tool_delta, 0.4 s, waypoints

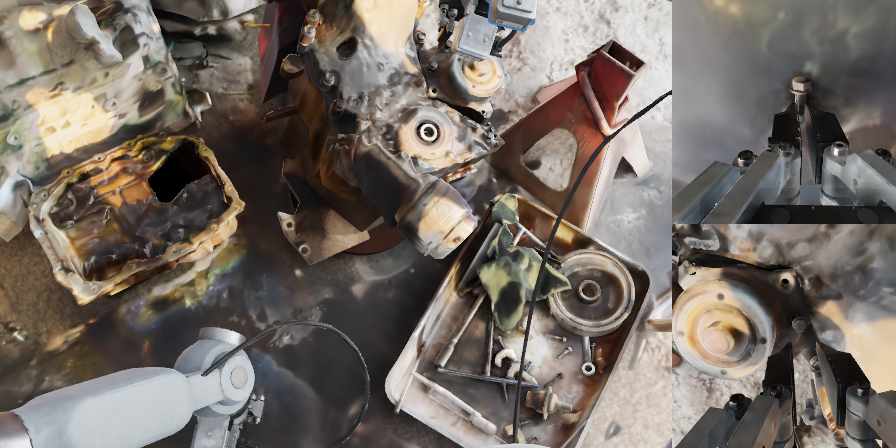R 149 791 611, -21 96 17, -96 -23 14, 17. L -151 1174 182, 0 100 0, -99 0 16, 6. Camera 1195, 0 92 40, 100 0 0

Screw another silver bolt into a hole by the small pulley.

R502501500499502458499 L466494412507480458494
